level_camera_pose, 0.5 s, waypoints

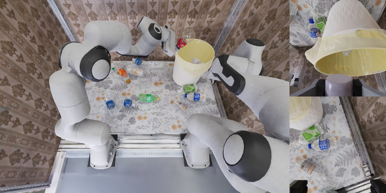R 435 643 443, 1 100 -2, 94 -2 -34, 78. L 197 590 697, 82 56 -8, 11 -1 99, 30. Camera 952, -2 87 49, 100 3 0
R609661361501600498594498466078 L549648424582556492511499599030

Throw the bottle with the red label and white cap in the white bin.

R609661361501600498594498467078 L587651430592538490510501599024
